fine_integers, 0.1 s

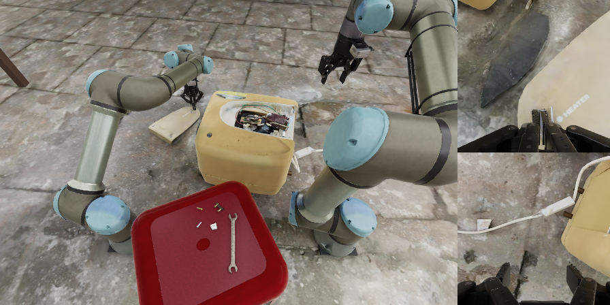R 451 -377 399, -1 0 -100, -17 99 0, 70. L 700 218 55, -41 -7 -91, -29 96 6, 5. Camera -271 1 888, 61 1 -79, 1 -100 -1
45069,-37698,39920,2621,-31236,-36,7027,70017,21803,5484,4112,-26855,59,452

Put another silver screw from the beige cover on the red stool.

45059,-37674,39921,2609,-31228,-41,7020,68188,21067,10879,3655,-27444,124,0
